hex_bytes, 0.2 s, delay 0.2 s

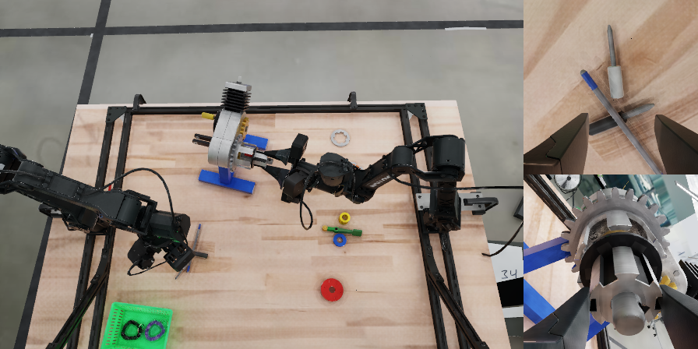R -10 899 408, -92 7 38, 14 -86 49, 40. L -247 982 190, 23 95 -22, -70 32 64, 39. Camera 1053, -2 92 38, 100 3 0

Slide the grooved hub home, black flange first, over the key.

7FA8017FA800800800A29800800800800800800851
